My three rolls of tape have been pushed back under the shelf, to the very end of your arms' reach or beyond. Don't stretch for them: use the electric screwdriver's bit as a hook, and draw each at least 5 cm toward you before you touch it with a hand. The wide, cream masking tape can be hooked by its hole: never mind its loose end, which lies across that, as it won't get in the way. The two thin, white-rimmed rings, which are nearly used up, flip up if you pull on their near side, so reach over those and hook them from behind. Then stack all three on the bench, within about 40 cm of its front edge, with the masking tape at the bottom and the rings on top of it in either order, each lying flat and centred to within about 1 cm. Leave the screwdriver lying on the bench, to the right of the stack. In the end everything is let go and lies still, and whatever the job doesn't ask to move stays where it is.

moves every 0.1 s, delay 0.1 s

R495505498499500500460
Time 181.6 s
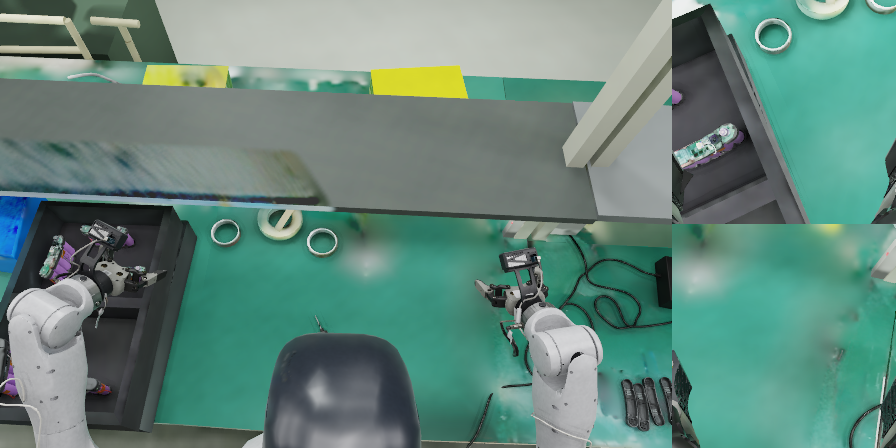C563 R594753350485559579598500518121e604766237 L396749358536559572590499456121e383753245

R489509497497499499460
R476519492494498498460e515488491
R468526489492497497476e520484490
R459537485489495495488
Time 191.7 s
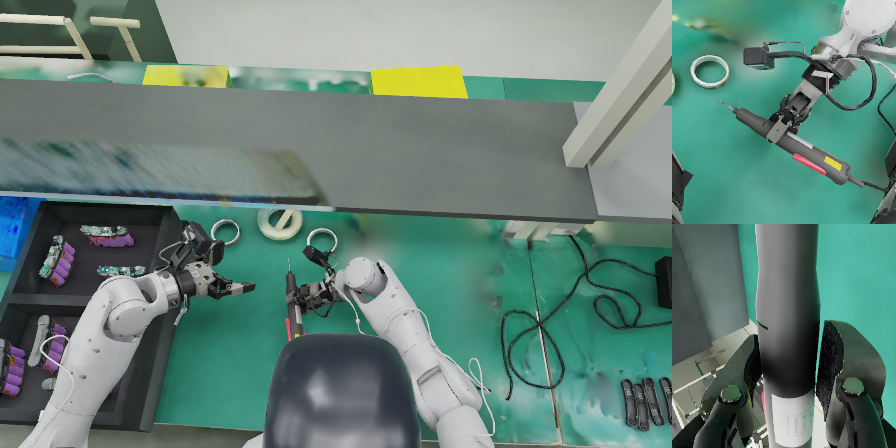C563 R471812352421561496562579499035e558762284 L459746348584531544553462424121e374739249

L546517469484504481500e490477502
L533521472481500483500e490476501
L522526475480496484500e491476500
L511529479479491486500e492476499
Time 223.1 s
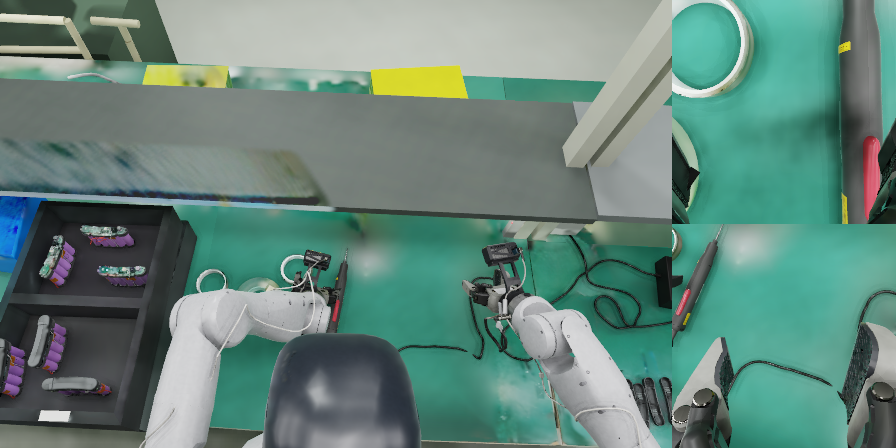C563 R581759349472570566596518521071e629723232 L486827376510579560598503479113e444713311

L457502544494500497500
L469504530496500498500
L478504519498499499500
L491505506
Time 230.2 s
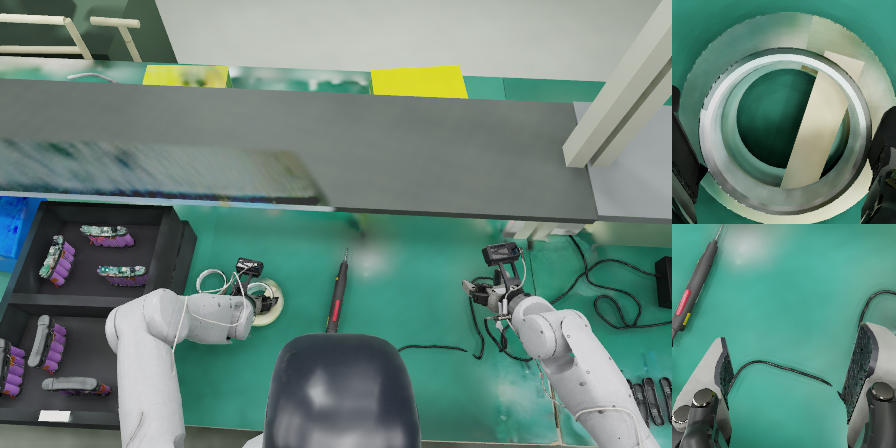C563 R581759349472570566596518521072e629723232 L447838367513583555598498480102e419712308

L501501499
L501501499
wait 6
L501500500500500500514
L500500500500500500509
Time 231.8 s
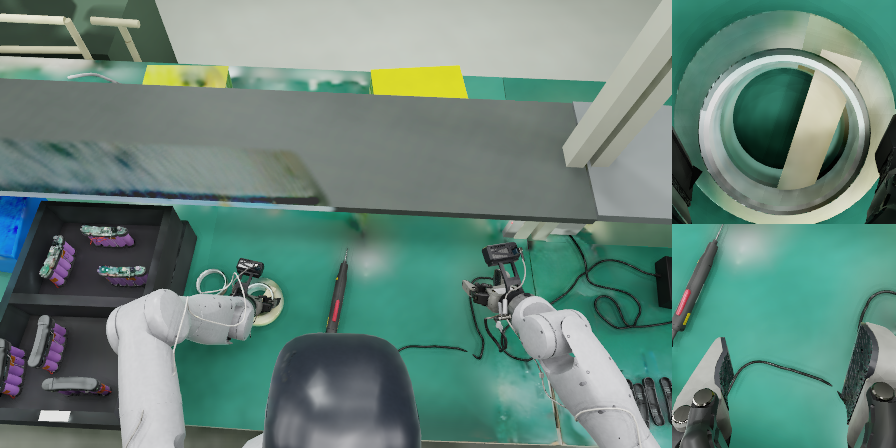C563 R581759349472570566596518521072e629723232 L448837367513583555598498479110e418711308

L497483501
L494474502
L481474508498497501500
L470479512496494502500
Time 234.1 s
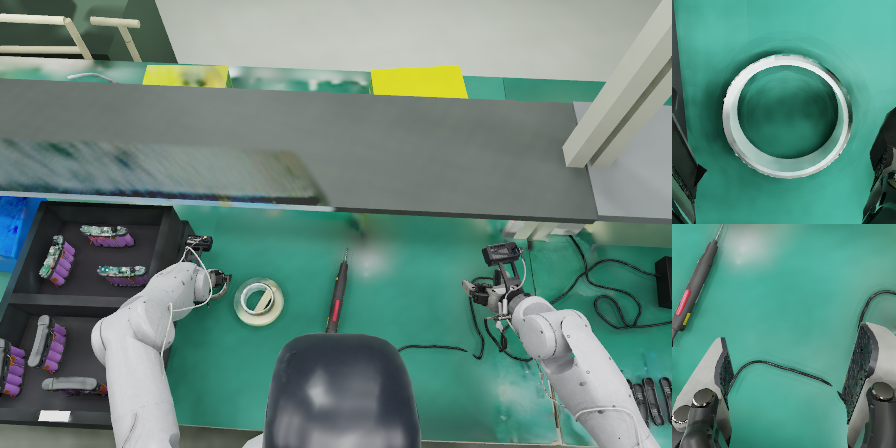C563 R581759349472570566596518521072e629723232 L411839382499589545600502499104e412719305

L500519498
L501513500
L501509499
L501504499
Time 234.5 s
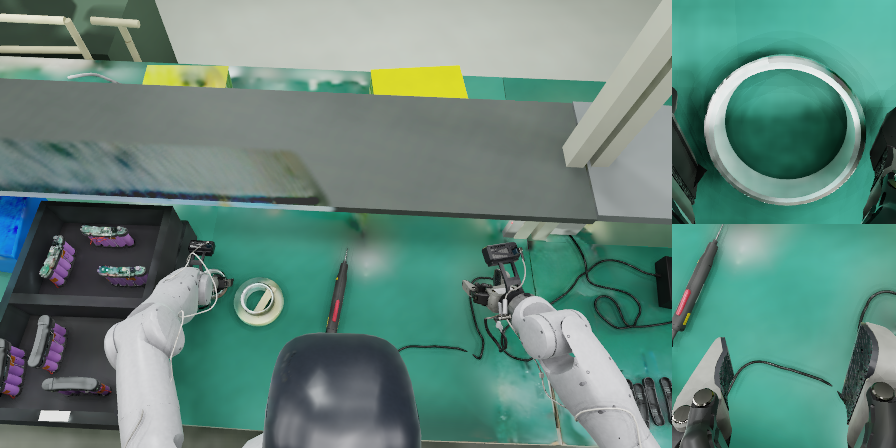C563 R581759349472570566596518521072e629723232 L411845381499590545600502499104e414725305

hold
hold
hold
L501501500500500499460
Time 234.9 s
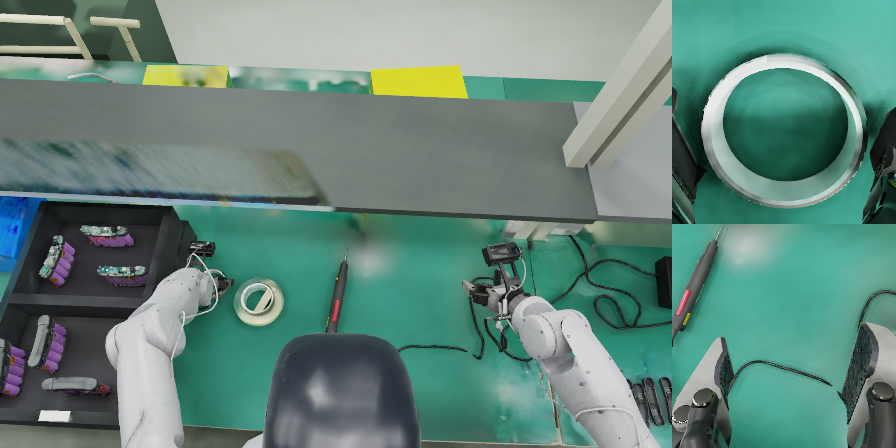C563 R581759349472570566596518521072e629723232 L411845381499590544600502499104e414726305

L501501500500500499460
L500501500500500500460
L500501499500500500460
L500501499500500500460
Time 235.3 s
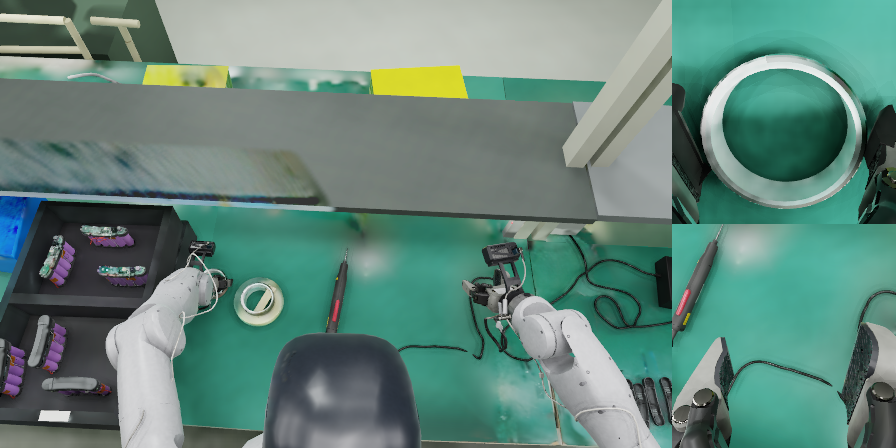C563 R581759349472570566596518521072e629723232 L411845381499590544600501499098e414725305

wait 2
L500497499
L501493499
L504479499
L505466500
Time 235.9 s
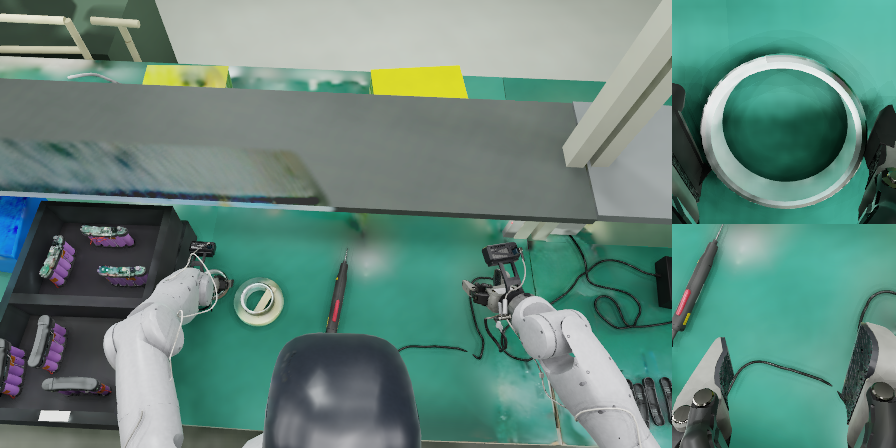C563 R581759349472570566596518521072e629723232 L412842380499590544600501499098e413721305

L516463498
L526467494
L543480486
L553489483
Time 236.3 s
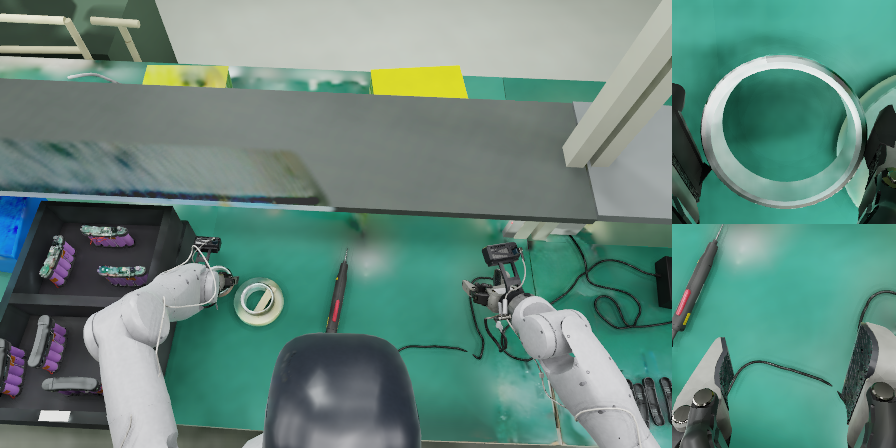C563 R581759349472570566596518521072e629723232 L422830377498589545600502500098e412709306

L560496481
L559496482e509498503
L543497487e505501502
L531499491
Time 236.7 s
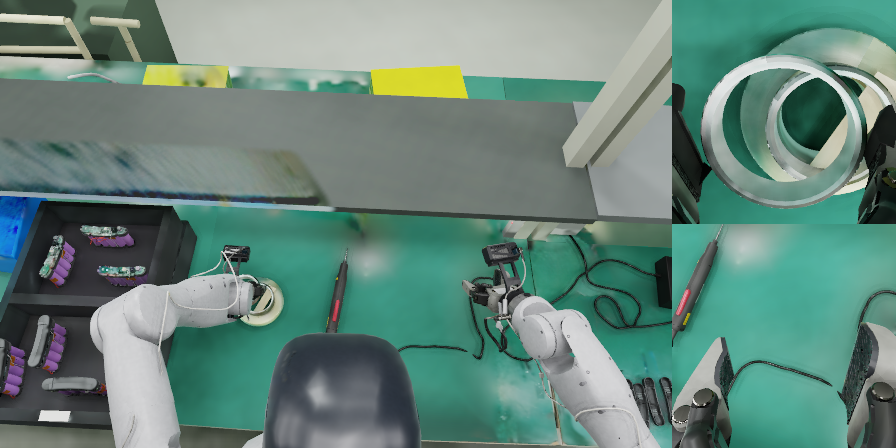C563 R581759349472570566596518521072e629723232 L443829369499590545600502499098e416705308

L512500495
L506500498
hold
hold
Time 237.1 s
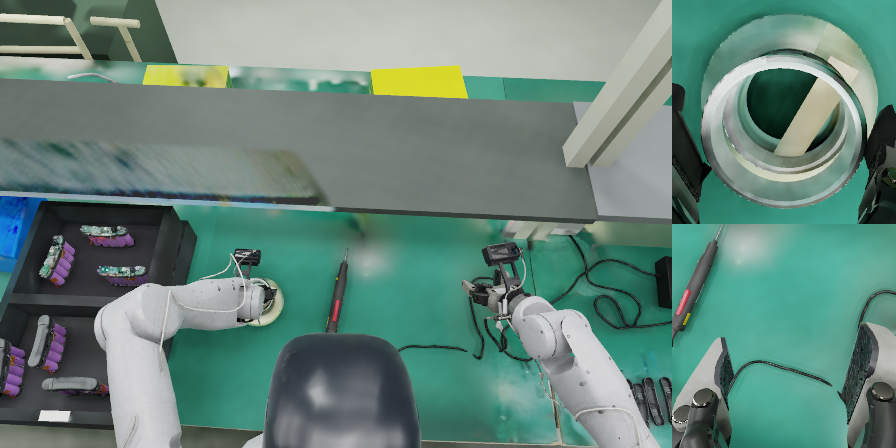C563 R581759349472570566596518521072e629723232 L446829367499590544600501499098e417706308

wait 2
L500504500
L500508500
L500511500
L501512501
L501509500
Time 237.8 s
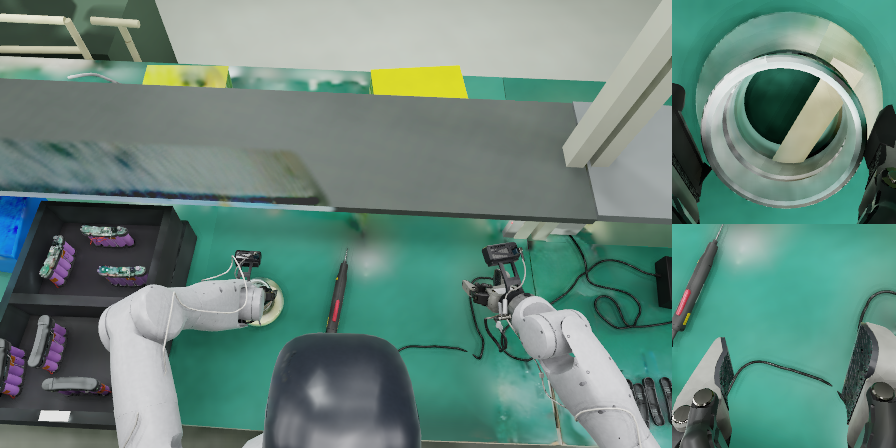C563 R581759349472570566596518521072e629723232 L446833368499590544600502499098e418708308

L501506500
L500503500
hold
hold
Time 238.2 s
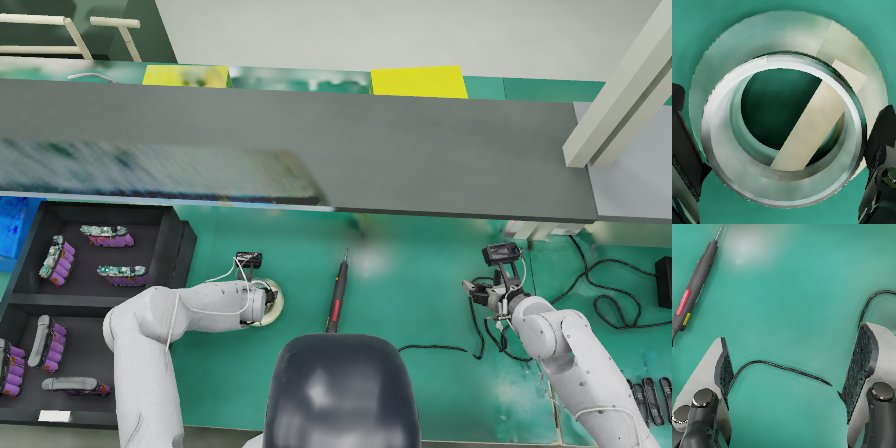C563 R581759349472570566596518521072e629723232 L447834368499590544600502499098e418710309

hold
L500500500500500500523
L500500500500500500523
L500500500500500500520
L500500500500500500505
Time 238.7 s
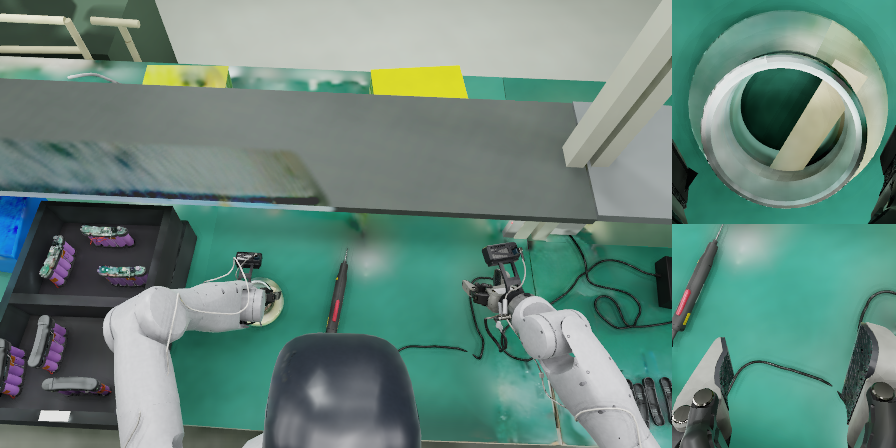C563 R581759349472570566596518521072e629723232 L447834368499590544600502499119e418710309

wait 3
L500498500
L500496500
L499485500
L498476500
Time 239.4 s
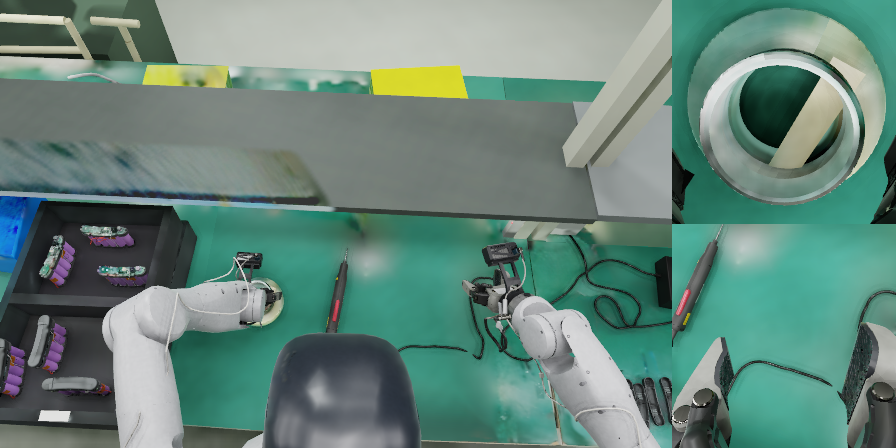C563 R581759349472570566596518521072e629723232 L447832367499590544600501499120e417707308

L493465496
L488459491
L480455485
L476453479
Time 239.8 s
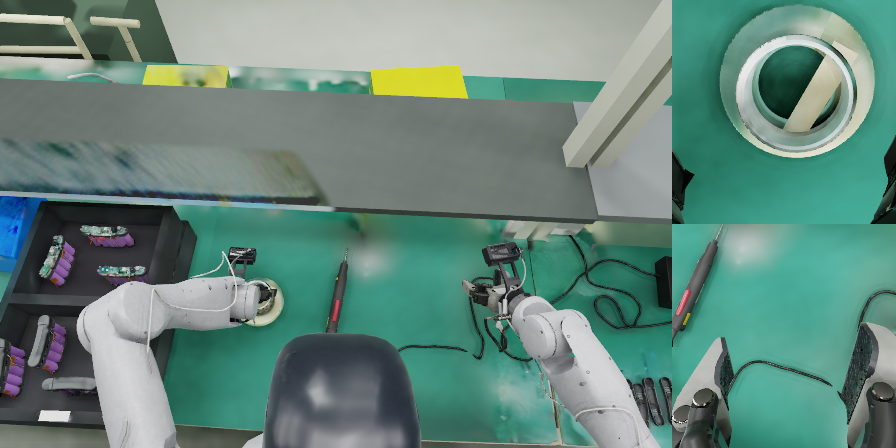C563 R581759349472570566596518521072e629723232 L443817363499590544600501499120e410695304

L475458478
L477462480e469471470
L483473486e476482476
L490482491
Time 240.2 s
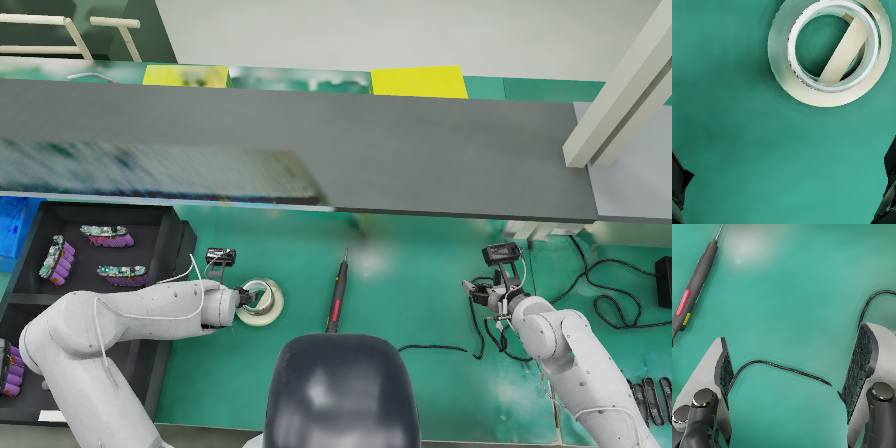C563 R581759349472570566596518521072e629723232 L434803356499590544600501499120e400684296

L495491496
L497497499
hold
hold
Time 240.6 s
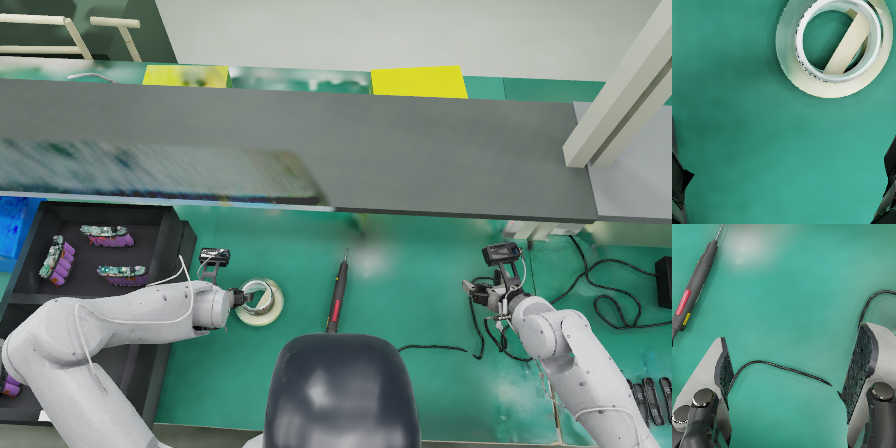C563 R581759349472570566596518521072e629723232 L433800355499590545600501499120e397681293

hold
hold
hold
hold
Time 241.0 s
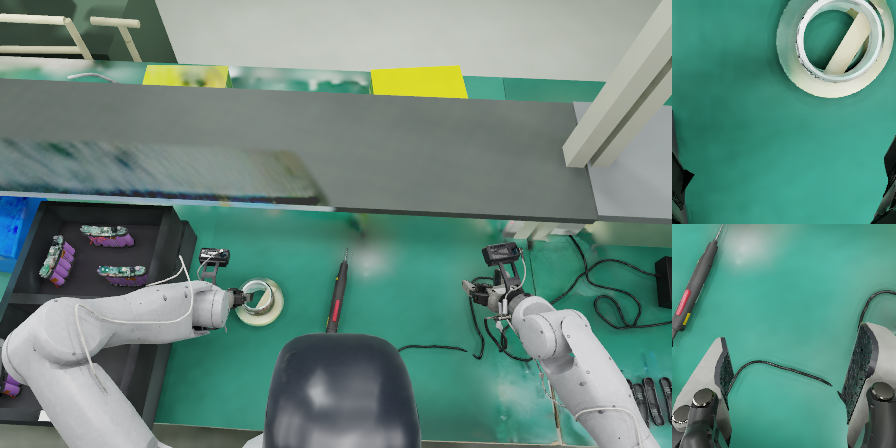C563 R581759349472570566596518521072e629723232 L432800355499590544600501499120e397681293

hold
hold
hold
hold
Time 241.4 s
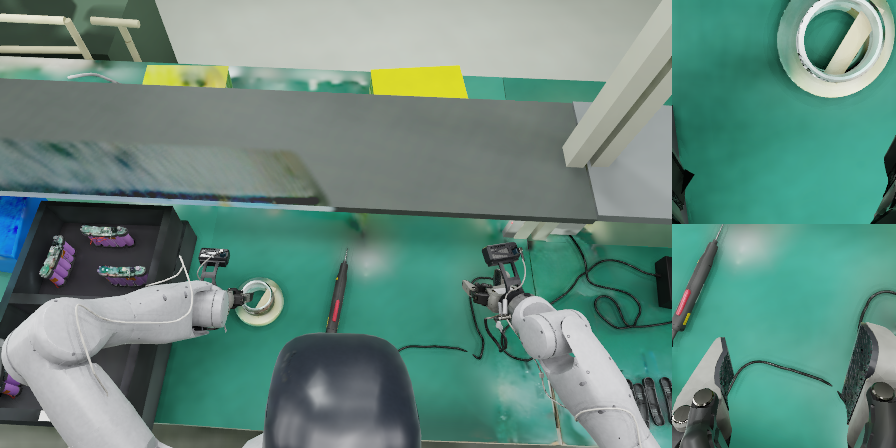C563 R581759349472570566596518521072e629723232 L432800355499590544600501499120e397681293

hold
hold
hold
hold
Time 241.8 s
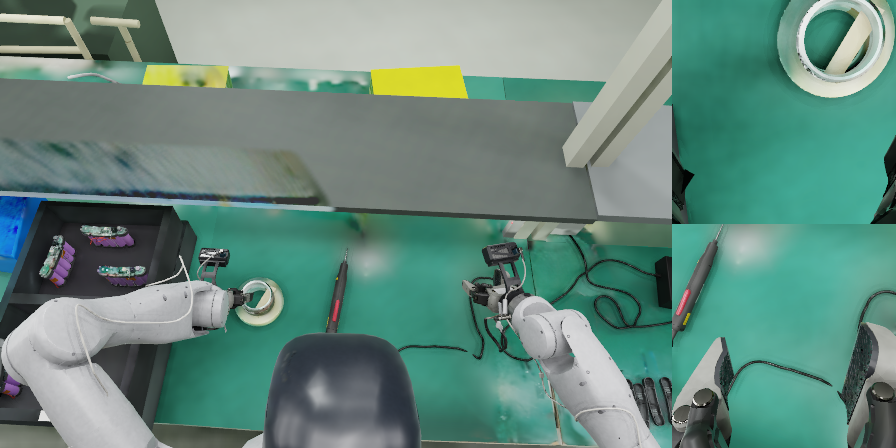C563 R581759349472570566596518521072e629723232 L432800355499590544600501499120e397681293

done
